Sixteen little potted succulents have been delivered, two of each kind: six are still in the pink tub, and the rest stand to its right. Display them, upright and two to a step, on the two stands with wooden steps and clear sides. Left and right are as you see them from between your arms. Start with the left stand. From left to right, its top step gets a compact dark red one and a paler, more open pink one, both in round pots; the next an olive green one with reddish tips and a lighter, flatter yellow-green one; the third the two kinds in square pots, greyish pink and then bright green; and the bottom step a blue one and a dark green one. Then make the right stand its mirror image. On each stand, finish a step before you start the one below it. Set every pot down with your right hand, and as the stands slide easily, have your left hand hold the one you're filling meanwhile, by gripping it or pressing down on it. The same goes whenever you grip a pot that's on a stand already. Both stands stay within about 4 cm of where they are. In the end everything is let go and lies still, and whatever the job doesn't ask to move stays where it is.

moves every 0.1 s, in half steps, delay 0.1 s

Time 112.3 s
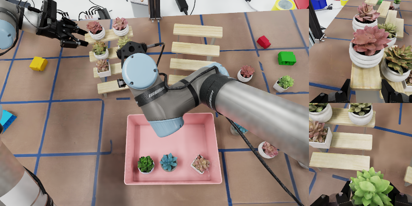C566 R479659346487588545596500527058 L428656392575564514518500402052

R428526639500490500490
R451522596500492500490
R471516558
R485510530
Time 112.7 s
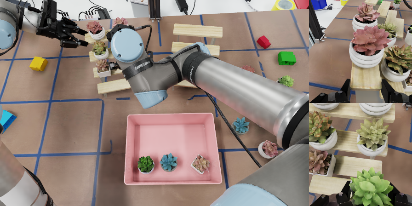C566 R470661363485588545595500532058 L428656392575564514518500402052

R492506513
R496506506
R499506503
R500504500
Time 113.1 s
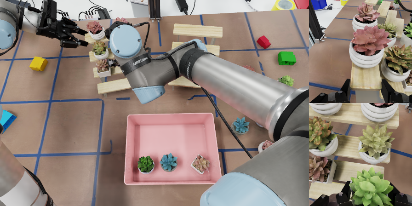C566 R469662366484588545595500533058 L428656392575564514518500402052

hold
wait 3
R497510505
R494520513
R489528518
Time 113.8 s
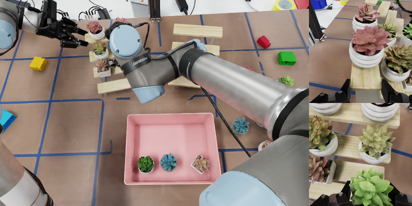C566 R469663366484588544594500533058 L428656392575564514518500402052

R487532525500502500490
R486534528
R487532525
R489532525
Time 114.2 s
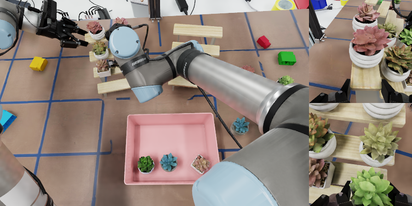C566 R467667368485589544595500532058 L428656392575564514518500402052

R492530521
R495524516
R497518511
R498510507500500500516
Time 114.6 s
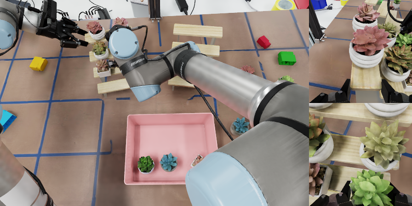C566 R466671371485589544595500532058 L428656392575564514518500402052

R497504505500500500516
R499502503500500500516
R499500503502500499516
R501500502500500500516
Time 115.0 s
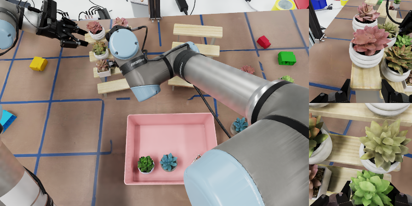C566 R466672371485589544595500532065 L428656392575564514518500402052

hold
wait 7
R505482482
R511466463
R519440437
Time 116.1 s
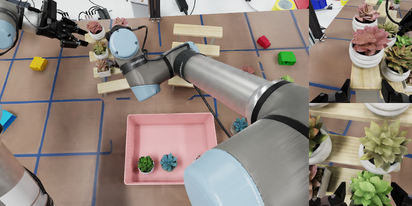C566 R466671371485589544595500532074 L428656392575564514518500402052

R525422416
R531408403502500499510
R533402396502500499510
R528422417502500499510
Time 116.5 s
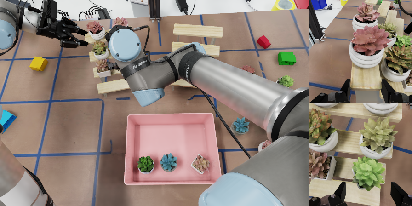C566 R469663363485589544595500532074 L428656392575564514518500402052

R519446441500500500510
R512470465
R505484482
R503492491
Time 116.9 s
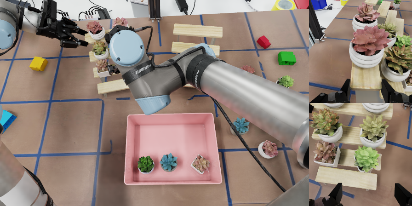C566 R472656355485588544595500532084 L428656392575564514518500402052

R500496494
R499498496
hold
hold
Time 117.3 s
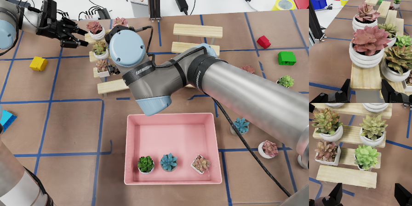C566 R472655354485589544595500532084 L428656392575564514518500402052

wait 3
R504502492
R515504463497494499500
R533508422494488496500
R552512371492480494500
R574522320489474491500
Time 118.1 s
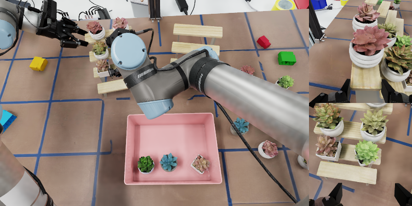C566 R474655350485589543594500534084 L428656392575564514518500402052

R593532276486468490500
R578528314489474491500
R590538292487470492500
R599550274485468492500
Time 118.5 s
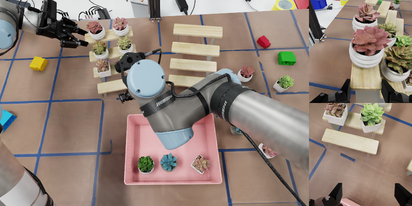C566 R483658327484592536590498544084 L428656392575564514518500402052

R579542318487474494500
R590552298487472494500
R593558295487472494500
R595564290487470494500
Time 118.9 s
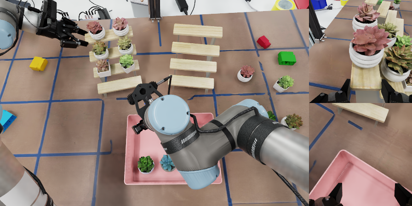C566 R493664303483594529584498555084 L428656392575564514518500402052

R590564304488474496500
R572552346491478497500
R548536396493486498500
R529522440496492499500
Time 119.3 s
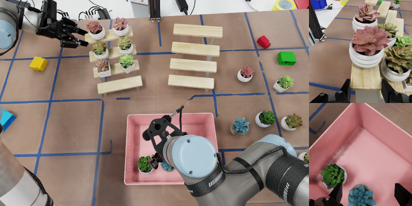C566 R504671280482596522577500564084 L428656392575564514518500402052

R515512468
R506506485
R502502493
hold
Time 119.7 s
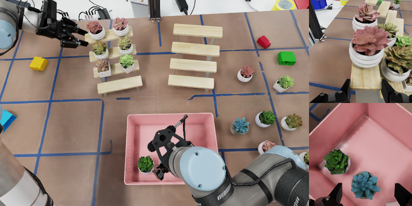C566 R506673274482596520576500565084 L428656392575564514518500402052

hold
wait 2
R500512500499500503492
R499524498496500506492
R499536496494500506492
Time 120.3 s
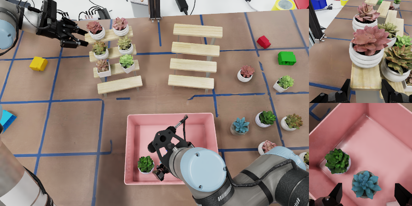C566 R506673274481596520575501566084 L428656392575564514518500402052

R499544496492500509490
R498548494490500509500
R498544494490500509500
R499544496494500506500
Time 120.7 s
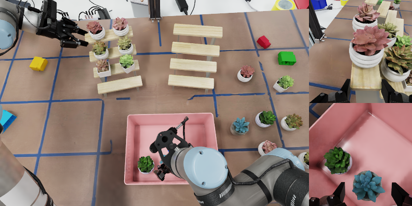C566 R506678273478596518575505566075 L428656392575564514518500402052

R499546498495500504500
R502548499
R502550499
R503550501
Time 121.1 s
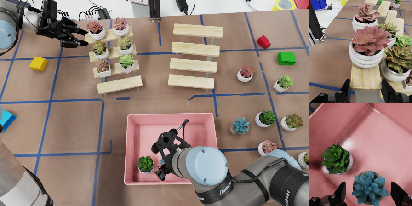C566 R506683273476596515575508566074 L428656392575564514518500402052

R503552501
R501548502
R500540500
R500534500
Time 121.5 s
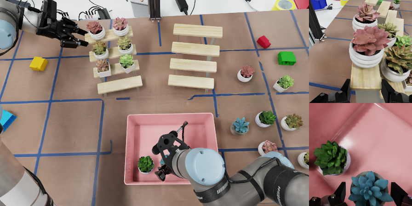C566 R506689273476596515575509566074 L428656392575564514518500402052

R500524500500500500460
R502516499500500500460
R502510499500500500460
R502506499
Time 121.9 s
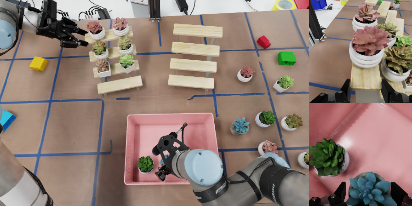C566 R506692273476596515575509566069 L428656392575564514518500402052

R501504502500500500460
R503502501500500500460
R502502499500502500460
R502502499500502500460
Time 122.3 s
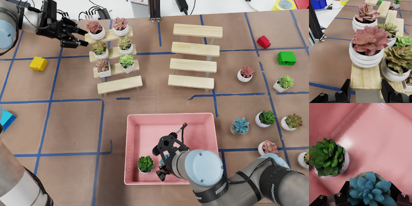C566 R506692273475596515575509566062 L428656392575564514518500402052

hold
hold
hold
hold
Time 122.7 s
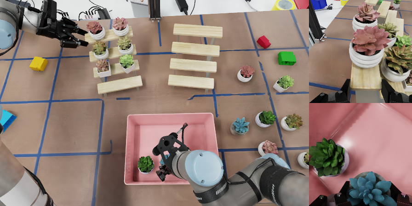C566 R506692273475596516575509565062 L428656392575564514518500402052

R502478499
R502452499
R496418506
R489386516
R470378537
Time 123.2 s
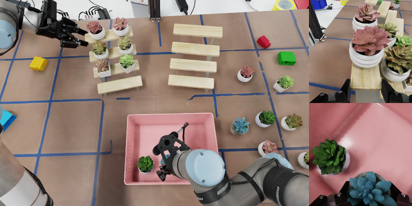C566 R506688273476596515575509565062 L428656392575564514518500402052

R455376557
R440384574
R431390586
R425396592
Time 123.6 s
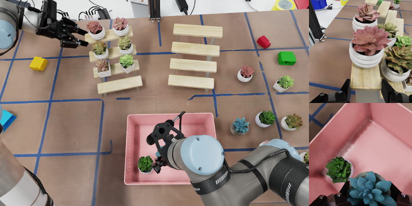C566 R502674279476596515575509565062 L428656392575564514518500402052

R422400597
R438424575
R456448552
R474470530
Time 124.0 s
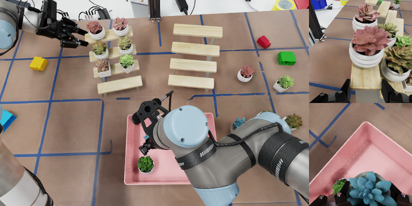C566 R493663289476596516575509565062 L428656392575564514518500402052

R486484515
R492490509
R495494504
R497496503
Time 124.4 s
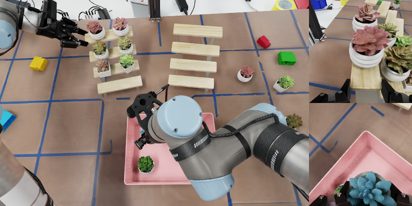C566 R491660292476596516575509565062 L428656392575564514518500402052

hold
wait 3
R496500508
R481496532497506499490
R455494567497516499490
